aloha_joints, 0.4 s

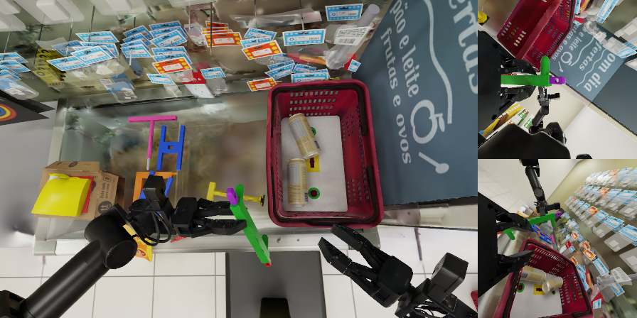R joints 61 -28 -26 -151 -58 31 26, 253 -135 280, 61 73 -31, 49 -65 -58, 51. L joints -11 67 -41 -114 76 8 -54, 297 63 296, -3 -100 2, -81 4 58, 29. Camera 296 -6 882, 24 12 -96, -1 -99 -13
[-0.196, 1.166, -0.723, -1.983, 1.318, 0.147, -0.937, 0.28, 1.065, -0.483, -0.458, -2.642, -1.017, 0.542, 0.451, 0.49]

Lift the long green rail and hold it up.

[-0.064, 1.003, -0.773, -1.925, 1.620, 0.230, -0.903, 0.00, 0.981, -0.685, -0.496, -2.531, -1.528, 0.806, 0.425, 0.48]
